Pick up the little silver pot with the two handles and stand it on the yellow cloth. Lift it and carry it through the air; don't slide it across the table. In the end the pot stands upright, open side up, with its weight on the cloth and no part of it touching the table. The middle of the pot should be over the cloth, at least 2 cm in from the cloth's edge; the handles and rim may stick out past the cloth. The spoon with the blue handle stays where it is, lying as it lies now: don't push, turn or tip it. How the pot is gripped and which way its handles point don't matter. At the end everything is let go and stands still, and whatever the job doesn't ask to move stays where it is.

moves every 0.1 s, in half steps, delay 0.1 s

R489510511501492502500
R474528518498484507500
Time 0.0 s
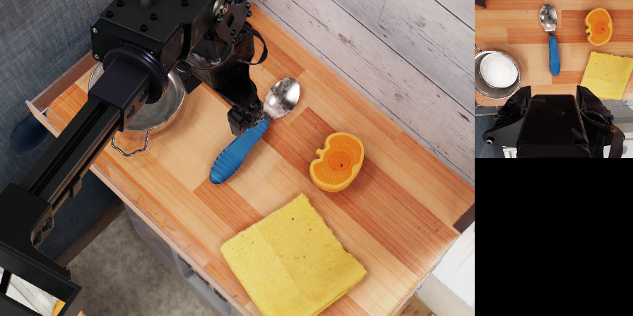C570 R495658318506600502429502571053

R464542529499480504500
R454556536498478507500
R463540523496484507500
R469542515495488505500
R471544516497488505500
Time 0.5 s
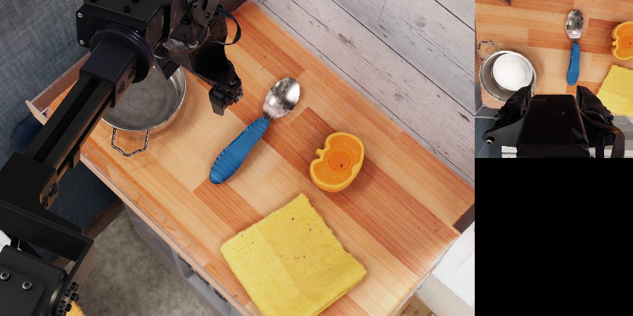C570 R490665325505600505421501561053

R470548512496488507500
R477536506495490505500
R482530503495490505500
R484532502497488505500
R485532500497490505500
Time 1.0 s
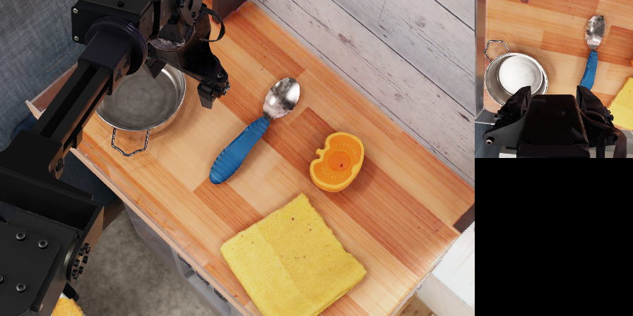C570 R487671329503600505415500553053

R485528498496490507500
R487520497495494505500
R489520497497494505500
R489522497497490505500
R488526495497488505500
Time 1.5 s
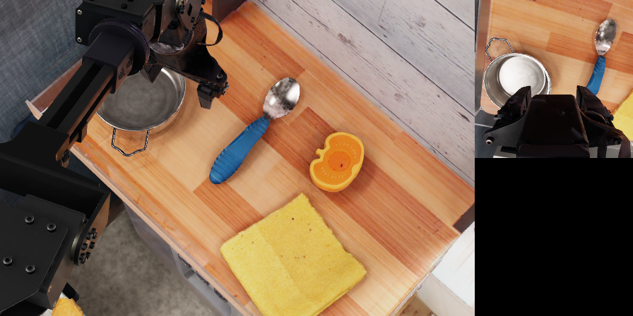C570 R486675330502600505412499547053

R488526495497490505500
R490518494495496505500
R491512496497500505500
R492510494
R490508494
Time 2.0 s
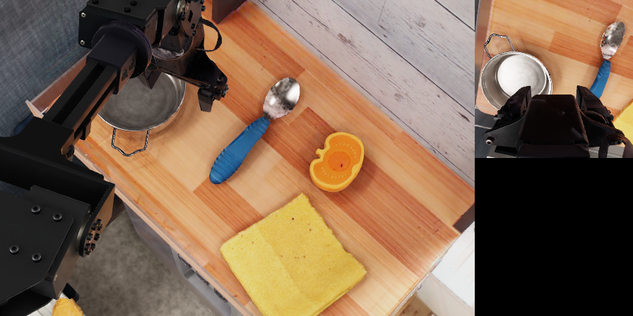C570 R486677330500600505410498543053

R492510494
R493508496
R495506497
R495506497
R497504497
hold
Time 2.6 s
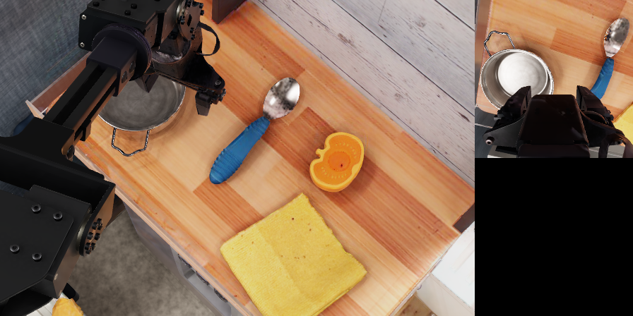C570 R485678330499600504410497543053

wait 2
R499518502
R497532503
R496534499
R498526499
R498522499
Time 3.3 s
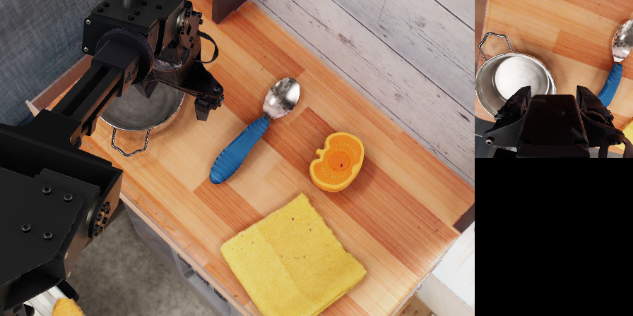C570 R485684330499600505409497542053

R499518498
R499516498
R502516499
R500514500
R499512498498500501460
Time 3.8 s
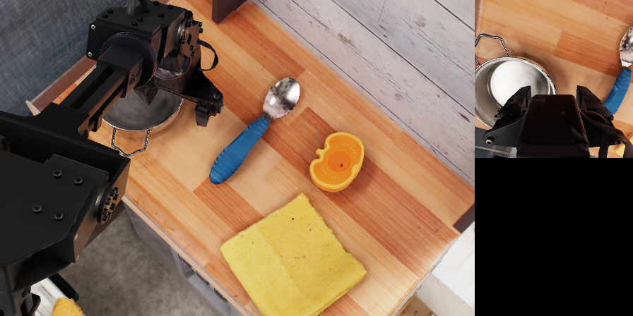C570 R485688331498600505409497542053

R499510498498500501460
R501506498500500500461
R501502498500500500480
R501500498499502498493
R502500499499502498493
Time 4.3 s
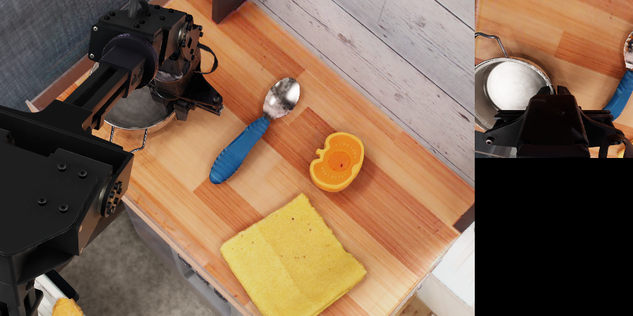C570 R484689331498600504409496542008

R501502498498500501493
hold
R501478498
R499454498
R507428494
R512410492
R512436499506500498493
R507472502
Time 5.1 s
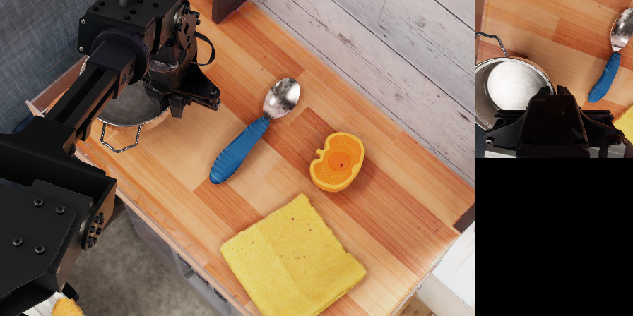C570 R484679328497600501409497541008

R504490501
R504492499
R504490499
R504492499
R504492499
R502494501
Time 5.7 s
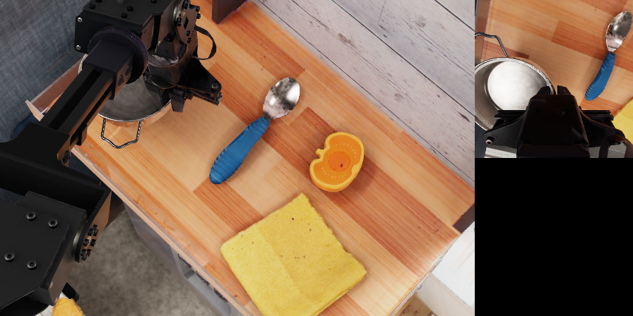C570 R484677328498600502409497541008

R502496501
hold
hold
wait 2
R516500481
R532500464
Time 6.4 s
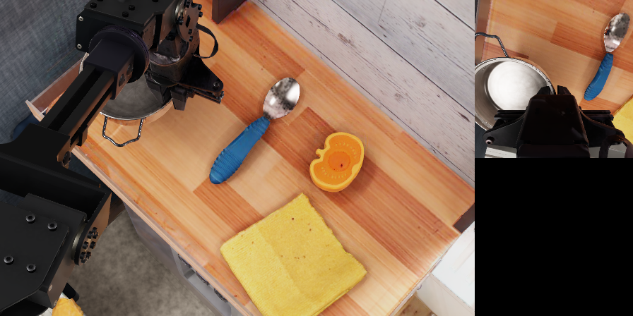C570 R485676328498600503409497540008

R547498454
R549502445
R545500452
R545500454
R549502451
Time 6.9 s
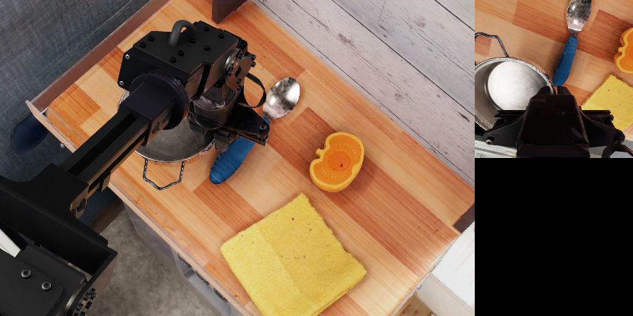C570 R496676316497600502408497540008

R547502452
R547502452
R548500449
R547502452
R547504452
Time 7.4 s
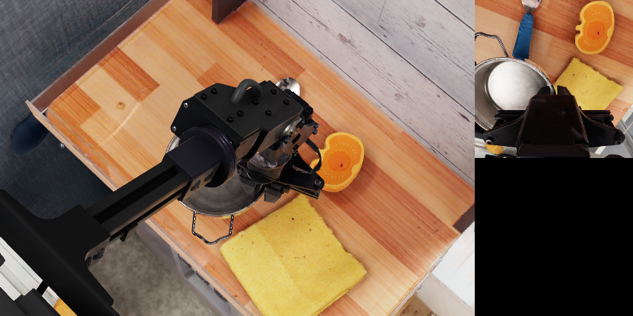C570 R507676303497600502408497540008

R550504449
R546504450
R541516455
R537528461
R530530467
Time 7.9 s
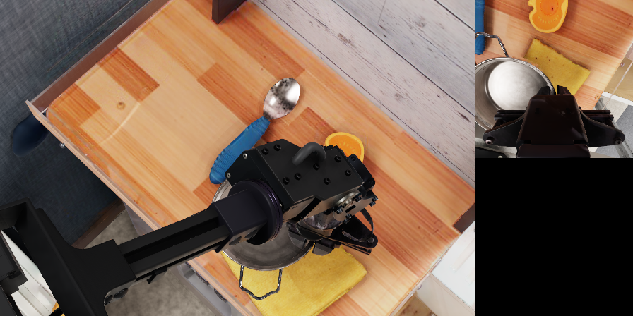C570 R518676291499600503408498540008

R525526472
R518528483
R509530489
R504528493
R505522495
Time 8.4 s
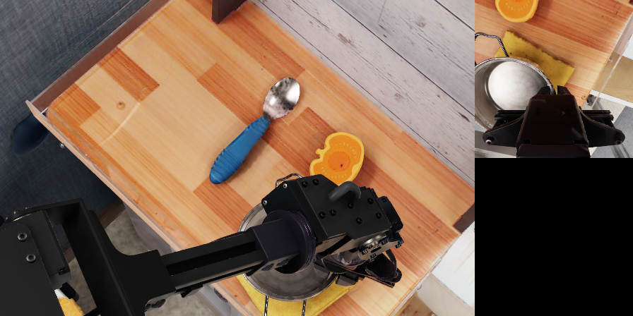C570 R523682287499600503409498541008

R503520497
R502520499
R501520498
R499518498
R499518498
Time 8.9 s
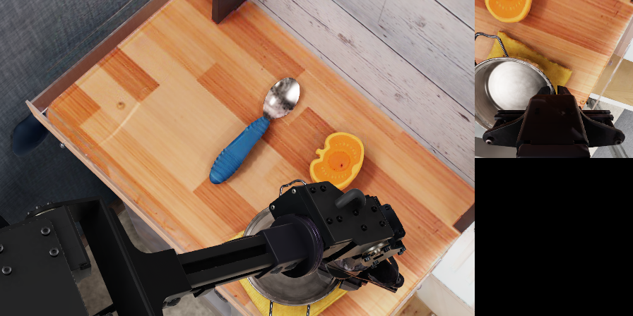C570 R524685286499600503409498541008

R500514500
R499510498
R499508498
R498508499
R500508500
R502508499
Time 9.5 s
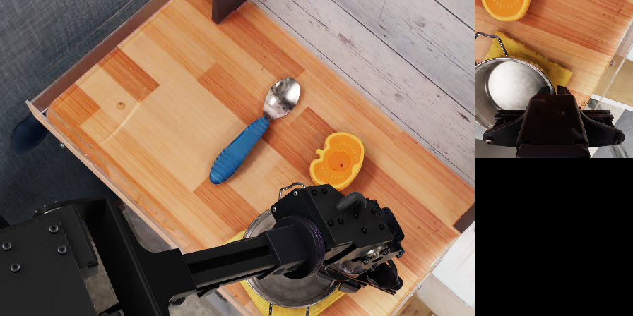C570 R524686286499600503409498541008

R498506501
hold
hold
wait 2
R500500500500502500519
R500500500500500500519
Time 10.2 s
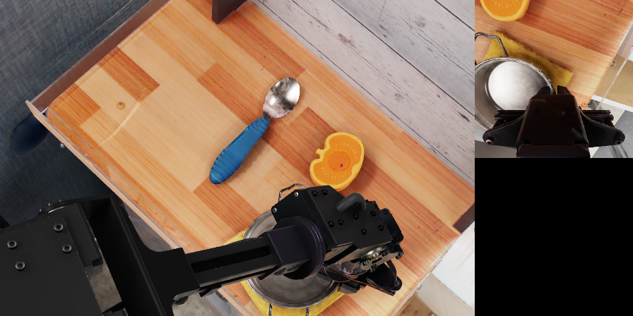C570 R524687286499600503409498541010

R500500500500500500514
hold
hold
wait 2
R502470499
R500440500
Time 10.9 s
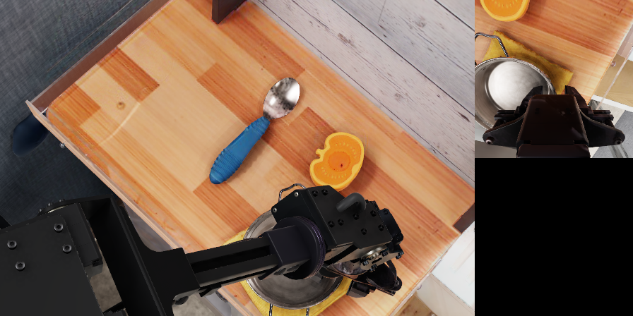C570 R523687286498600502409498541026

R498408501500500500527
R502388501501500498528
R504428501501500496515
R502474501
R498496499
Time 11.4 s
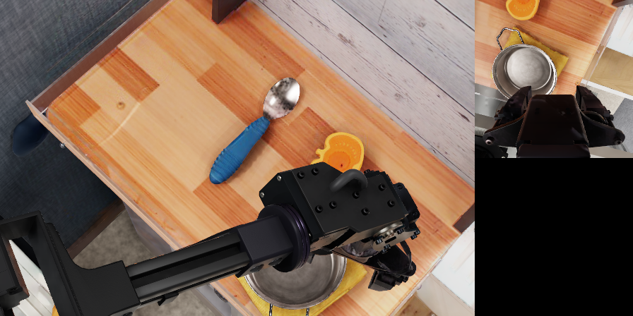C570 R523670286498600502409498541052

R498496499
R498496499
R498496499
hold
hold
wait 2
